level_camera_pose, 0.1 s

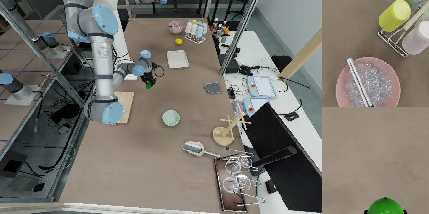R -124 896 844, 0 100 0, 92 0 -40, 49. L 166 731 1909, 18 98 0, -2 0 -100, 88. Camera 1009, -2 83 56, 100 3 0
R469724461500600500592500460049 L541683727518598500498500400088

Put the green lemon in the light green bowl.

R469723460500600500592500460009
